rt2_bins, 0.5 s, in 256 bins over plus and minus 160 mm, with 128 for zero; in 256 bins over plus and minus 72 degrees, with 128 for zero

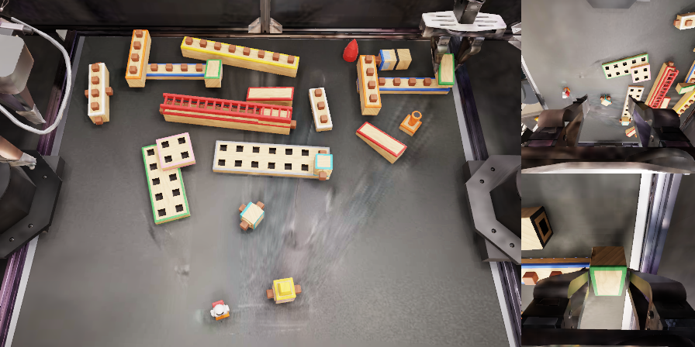R 305 -376 40, -23 0 -97, -2 -100 0, 31. L -8 288 281, 0 -31 -95, 100 1 0, 50. Camera -254 2 729, 41 0 -91, 1 -100 0

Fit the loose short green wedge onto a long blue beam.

0 128 128 127 128 129 129 255 128 128 128 128 128 128 69
